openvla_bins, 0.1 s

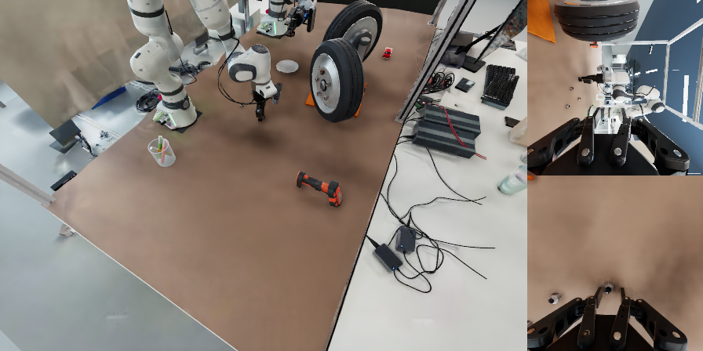R -12 -307 1229, 1 56 83, -19 81 -55, 42. L 121 -767 1240, -47 74 -49, -2 -56 -83, 46. Camera 863, -2 -56 -83

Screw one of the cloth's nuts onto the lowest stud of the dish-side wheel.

128 128 128 128 128 128 122 128 128 128 128 128 128 134
